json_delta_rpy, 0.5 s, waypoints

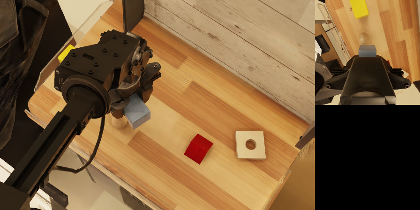R 235 56 131, 1 0 -100, 94 -33 1, 31. Camera 74 -109 767, 27 19 -94, 59 -81 0

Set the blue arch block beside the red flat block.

{"arm": {"position": {"x": -7.5, "y": -44.6, "z": -51.9}, "rotation": {"roll": 0.0, "pitch": 0.0, "yaw": -3.8}, "grip": 0.00}}
